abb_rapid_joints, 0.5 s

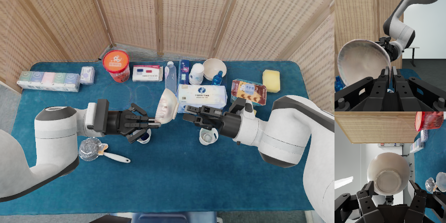R joints 22 9 -25 -142 98 90 -105, 473 -25 281, 17 99 0, 0 0 -100, 62. L joints 24 5 -12 -147 -86 88 107, 427 75 284, 12 -99 2, -99 -12 0, 6. Camera 249 16 858, 36 4 -93, 13 -99 1
T_ROB_R: MoveAbsJ [22.5,8.9,-25.3,-142.2,97.7,90.1,-105.1], vmax, fine, tool0;
T_ROB_R: g_MoveTo 61.7;
T_ROB_L: MoveAbsJ [24.2,5.0,-12.2,-146.8,-85.5,87.7,106.6], vmax, fine, tool0;
T_ROB_L: g_MoveTo 5.6;

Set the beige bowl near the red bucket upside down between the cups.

T_ROB_R: MoveAbsJ [22.3,8.1,-25.3,-142.7,97.7,90.3,-104.9], vmax, fine, tool0;
T_ROB_R: g_MoveTo 62.0;
T_ROB_L: MoveAbsJ [24.1,4.2,-12.2,-147.0,-85.3,88.0,106.0], vmax, fine, tool0;
T_ROB_L: g_MoveTo 0.1;
